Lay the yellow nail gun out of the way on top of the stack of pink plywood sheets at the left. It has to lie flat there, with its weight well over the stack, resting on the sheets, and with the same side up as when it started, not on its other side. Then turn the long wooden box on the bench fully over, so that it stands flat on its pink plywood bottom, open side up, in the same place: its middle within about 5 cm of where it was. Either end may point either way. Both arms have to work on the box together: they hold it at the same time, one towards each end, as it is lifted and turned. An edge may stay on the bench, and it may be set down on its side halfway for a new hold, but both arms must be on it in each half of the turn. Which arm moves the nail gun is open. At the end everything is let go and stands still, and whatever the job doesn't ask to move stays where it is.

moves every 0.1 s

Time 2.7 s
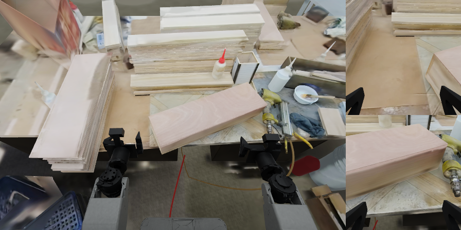C557 R578655324503538592600499497089e568640166 L454653328500538593600498501089e459641170 E500558

R511499506497500504500 L500496499 B500500502
R523501511494500508500 L499495497
R537497520492501511489 L500491496
R541495525491500513489 L500490495
R545496528490500514488 L499487494e491498496
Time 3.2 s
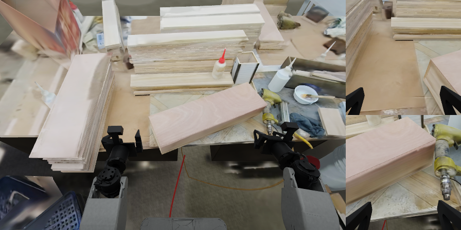C557 R591654330496547588599515496078e571644176 L454648328501537593600498500089e459641170 E500558

R546495529490500515493 L499487494e490498496
R546495529490500515489e535508552 L498488494
R547494529490500515493e569496541 L499489494
R550494528490500514490 L499488494
R556498527487500516493e617466528 L499488493
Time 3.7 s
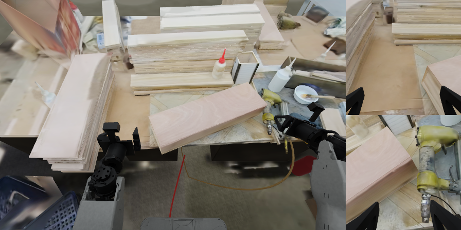C557 R611650343483556581591540492058e592646198 L454639326501537593600498500089e456641169 E500558

R558504533484499518491e622456536 L499488494
R563506539481499519494e626445547 L499488494
R557511547480497516500e625436557 L498488494e493499498
R552518553478496514500e618432568 L498488494e492499499
R546523553478495511500e605432571 L498490495
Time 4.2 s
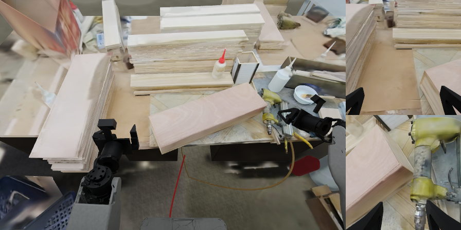C557 R617654352470562572585551491051e617637207 L454631324500537593600497501089e455640169 E500558

R544526552479496509500e592434573 L499493496
R543519542482498506500e574443560 L499499497
R543513531486500503500e558453546 L498502498
R539506521490501501500e541464532 L498504498
R532501512495502499500e526476518 L498504498
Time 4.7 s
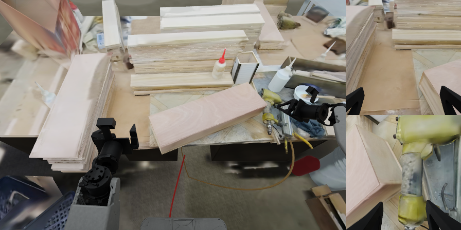C557 R625660363462571560582556486051e636624222 L454629324501537593600497500089e454640169 E500558

R519497505 L498504498
R503500500 L498503499
R495507496 L499503499
R498505497 L499502499
R501503498
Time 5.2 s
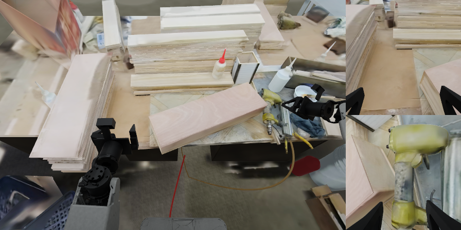C557 R628659364464571561582555485051e639621224 L454630323500538593600498501089e454640169 E500558

R501501499
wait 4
R495509506496498500500
R491516513494496500500
R489519522493495500500e511481537
R490516528493495499500e512476544
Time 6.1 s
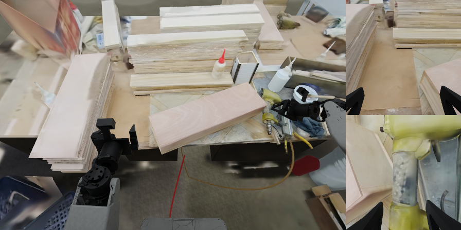C557 R621670366459577549583554485051e639619231 L454630323500538593600498501089e454640169 E500558

R498512528495497498500e508479540
R498511528497499499500e501486536
R495512524e498491528
R495510519
R494509514
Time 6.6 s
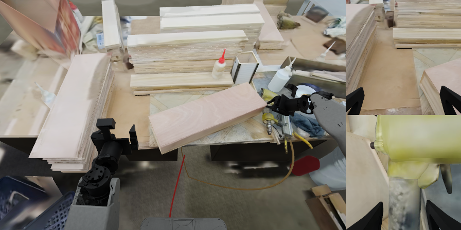C557 R619676376459579545584552484051e640613244 L454630323500538593600498501089e454640169 E500558

R493511510e500494512
R493509507e505490511
R498502507
R502498507502500499460
R501499504501500500460
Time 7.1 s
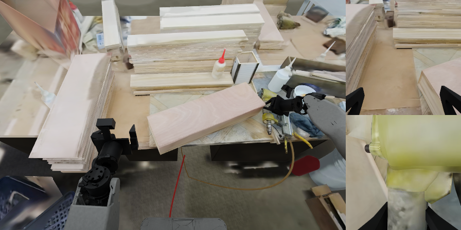C557 R616680378458579545584553485035e640612247 L454630323500538593600498501089e454640169 E500558

R502501502500501499465
R502501502500501499466
R502501502500501499466
R502500502500500499466
R502501501
R502501501
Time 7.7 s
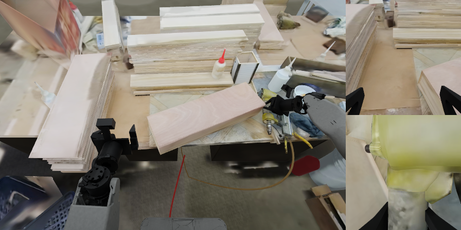C557 R616680378458579545584553485034e641612247 L454630323500538593600498501089e454640169 E500558

hold
R502500501
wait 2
R503493500
R504486500
R504474498502501499490
R507461498503502500490e526476490
R508444499506502501490e533467487
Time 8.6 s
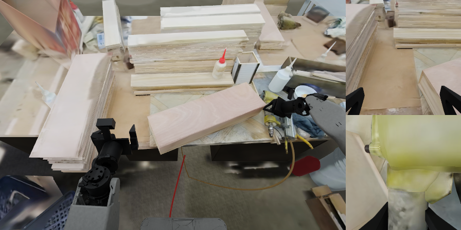C557 R618679373463583543586548481034e645608244 L454630323500538593600498501089e454640169 E500558

R510426506510502501490
R510415513513503501490
R505418510513503501490
R488432503510500501490e523469489
R472443498508497502490e518473492
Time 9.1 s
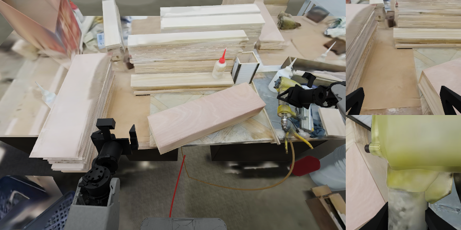C557 R621654371470579553587545482034e656596237 L454630323500538593600498501089e454640169 E500558

R450449497508492502490
R435449500510490503490
R424452499509489505490
R420456498508488505490
R422458498508488504490
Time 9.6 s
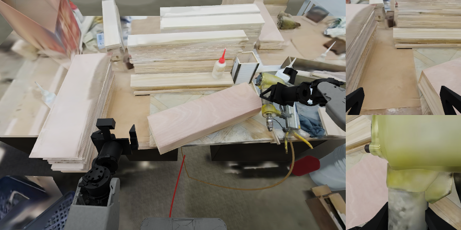C557 R593643366463577552590544498034e656596238 L454630323500538593600498501089e454640169 E500558

R421457497508488504490
R433458499508490504490
R444460501507491505490
R469468504506495504490e498496513
R487473507505498503490e503492508
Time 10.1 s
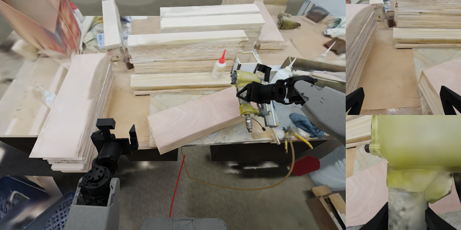C557 R568637363455574549588546512034e650601244 L454630323500538593600498501089e454640169 E500558

R497474508505500503490
R498473508505500503490
R495474508505499504490
R493475507504499504490
R494480505504499503490
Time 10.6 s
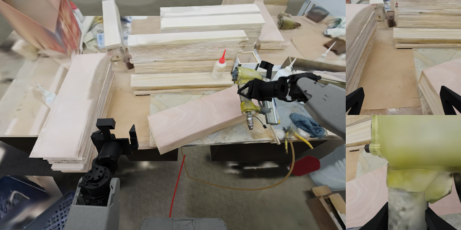C557 R568632365454572552588546513034e651600245 L454630323500538593600498501089e454640169 E500558

R496488503502500502490
R499498500
hold
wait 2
B501505505
B501510511
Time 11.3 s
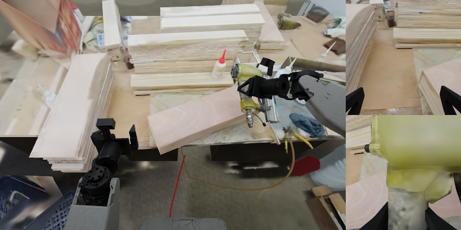C557 R567630365453571553587547513034e651599246 L453630323500538593600498501089e454640169 E500558

B502514516
B502518518
R498499500 B503519518
B503519518
B503520518
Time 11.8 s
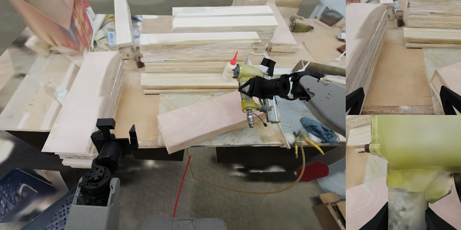C558 R565631364454572553587547513034e648600244 L450631322500538593600498501089e451641168 E500558

B503520518
B503520518
B503519518
B503519518
B503519518
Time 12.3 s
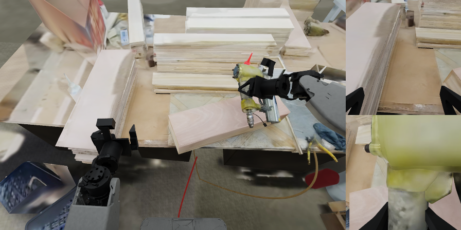C557 R567633364453571552587547514034e652601245 L453632321499538593600498502089e456643167 E500558

B503519519
B503520519
B503520518
B503520518
B503519518
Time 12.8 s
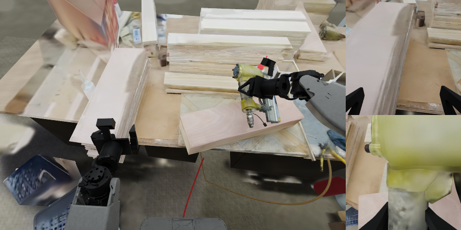C558 R571630363454571553587547513034e654599242 L456630321500538593600498501089e456640167 E500558

B503519518
B503519518
B503519518
B503519518
B503520518
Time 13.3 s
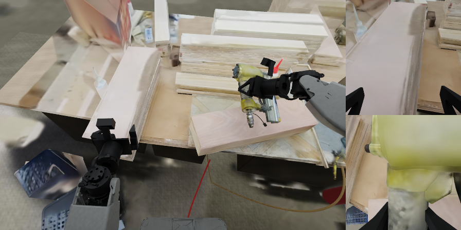C558 R566631366453571552587547514034e652600247 L453631322499538593600498503089e456641168 E500558

B502520519
B502520519
B502520518
B501515512
B500510507
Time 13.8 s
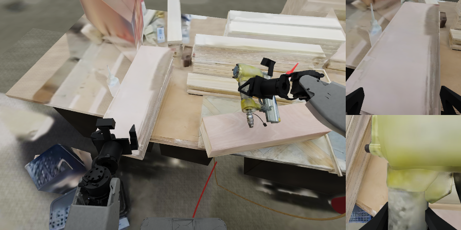C558 R570629361452571551587547515034e656598243 L457629317498538593600498503089e461639163 E500558

B500505503
hold
hold
hold
R485499504
R469497508
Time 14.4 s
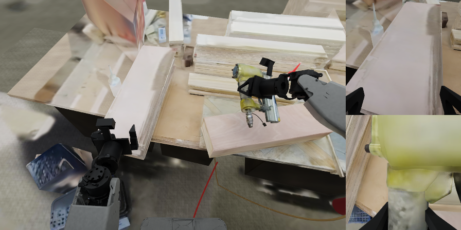C558 R570630362455573552588545513034e654599245 L457629317498538593600498503089e461639163 E500558

R445493514499499502490
R425490515498498505490
R418489517498499504490
R417488519498499503490e450512551
R415487521498500503490e448505554
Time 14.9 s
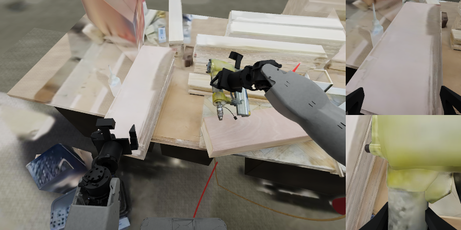C558 R540629368453574549587548511034e636608262 L457629317498538593600498503089e461639163 E500558

R413484523498499502490e443502555
R411480524499500502490e436502553
R409481522499499503490e433499550
R408487520498499502490e430497546
R409492519497499502490e428495542
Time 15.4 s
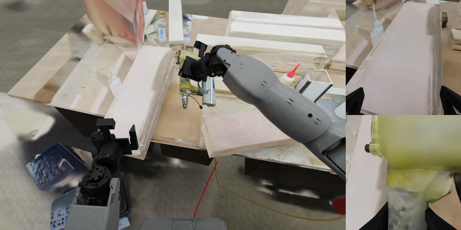C558 R508625378452574547586550508034e612608281 L457629317498538593600498503089e461639163 E500558

R411498518497500501490e427494537
R413502517497500501490e426492533
R414506516497500500490e426490528
R416509515497500500490e425488524
R421512513497500499490e427487520
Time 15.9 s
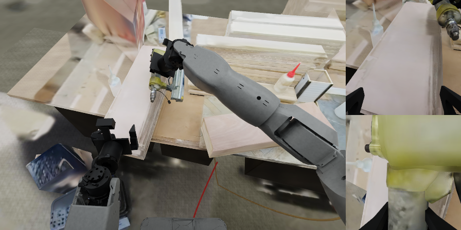C558 R481628385453577544586551503034e588606292 L457629317498538593600498503089e461639163 E500558

R424514511497499499490e428485516
R439518507496499497490e439485512
R452520504496498496490e450486509
R470517500497498497490
R484514498499498499490
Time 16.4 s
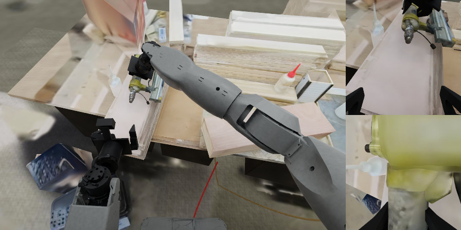C557 R458641393457581540588548497034e562603298 L455631321500538593600498501089e456642166 E500558

R494513498
R497513498
R496508497e499497502
R494503495e499496503
R494498497500498499528
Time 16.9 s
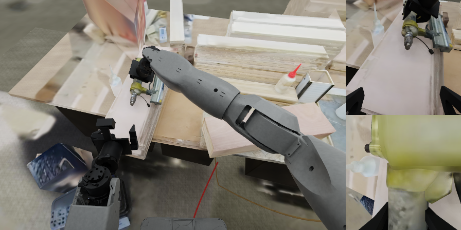C557 R459645393458582540588547496035e562603298 L455631321500538593600498501089e456642166 E500558

R494497498501498499528
R494498497500498499525
R496511491498498498506
R499517490498498498500
R500517491
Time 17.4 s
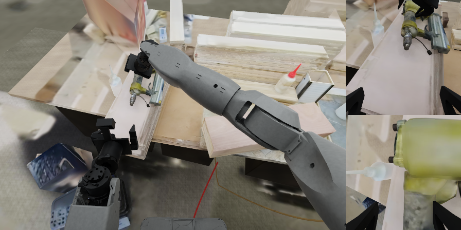C557 R458640395458580542588547499062e561601299 L456631321500538593600498501089e456642166 E500558

R500512494
R501506498
R502499502
R502498502
R502498502
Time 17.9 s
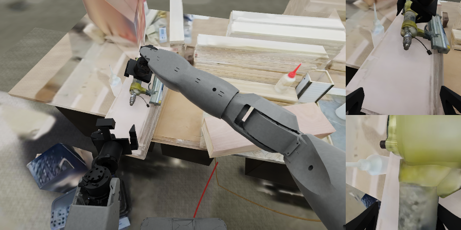C557 R457643392457581540588547499062e561602298 L455631321500538593600498501089e456642166 E500558

R502499502
hold
hold
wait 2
R506488497503500501500
R512476493506500502500
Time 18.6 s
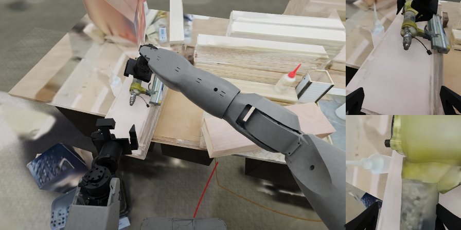C557 R457642392457581540588547500062e562602298 L455631321500538593600498501089e456642166 E500558

R523464490510500503500
R533460489513500502500
R550470484516499497500
R562481481517499493500
R574491475519499488500e581496484
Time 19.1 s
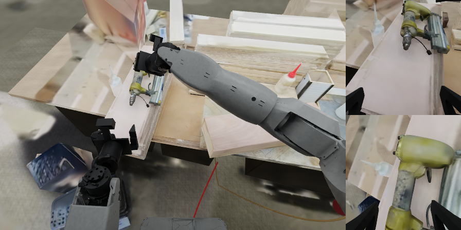C557 R474622385456569558589544515062e588603296 L456631321500538593600498501089e456642166 E500558

R584494470522499485500e588492478
R593491467525499483500e594488471
R603489464527499481500e600486461
R612489460529498479500e605483451
R620490455531498477500e610480439
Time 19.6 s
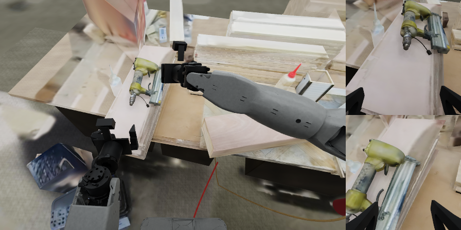C557 R500620376467558575594522525062e615600287 L456631321500538593600498501089e456642166 E500558

R627490450532498476500e614475427
R634488446534497474500e617470415
R642488444531496474500e618461404
R649488441528495473500e619451392
R657490439524495473500e618440383
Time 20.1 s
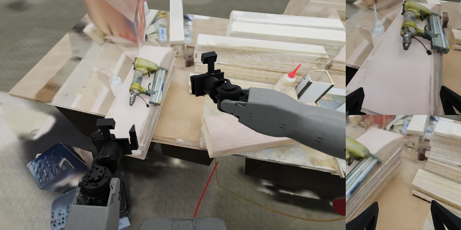C557 R528618368475545586596499528062e638595272 L456631321500538593600498501089e456641166 E500558

R664491438520495472500e615428374
R660492439516495473500e606424374
R656493441513495474500e597421375 Le500502501
R634498447510495477500e581434391 L501496499e499510503
R612502453508496480500e567445408 Le498515504
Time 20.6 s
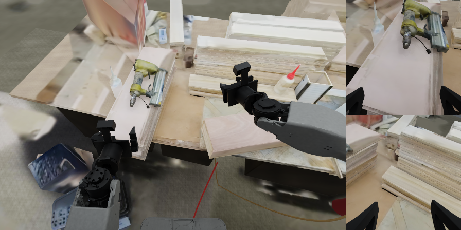C558 R554618365479538590594482529062e657586258 L455632324499539592600498502089e457641169 E500558

R590500458506496483500e553451423 L500505503
R571495466505497486500e540456439 L499506501
R552494474503498490500e529465454
R534497482502499493500e518477469
R516501491e508490485
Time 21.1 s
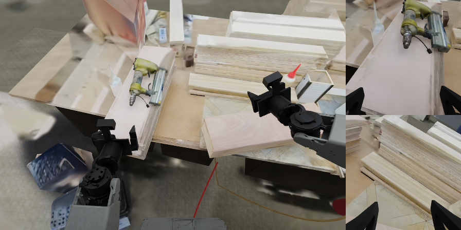C557 R576616351484537591590467529062e668574235 L456632321500538592600498501089e456642166 E500558

R501503497
R496502498
R497502499
R497502499
R498502499
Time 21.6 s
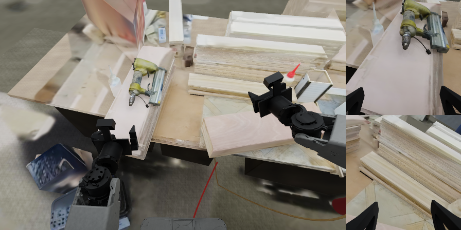C557 R576616351483537591590468530062e668573235 L455632321500538592600498501089e456642166 E500558

R499502499
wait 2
B498496499
B496492499
B494487498
B493484498
